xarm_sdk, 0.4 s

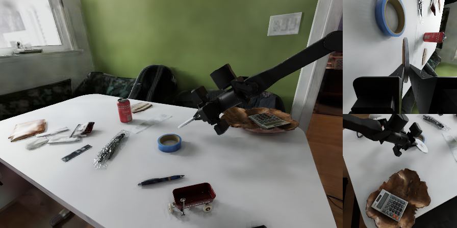R 570 144 101, 76 20 -61, 60 15 79, 6. Camera 156 582 378, 73 -56 -40, -62 -78 -5
arm.set_servo_cartesian([569.6, 143.6, 101.2, 127.9, -0.3, 104.2])
arm.set_gripper_position(63)

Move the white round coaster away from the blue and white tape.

arm.set_servo_cartesian([568.1, 122.7, 68.8, 129.0, -0.1, 101.6])
arm.set_gripper_position(0)
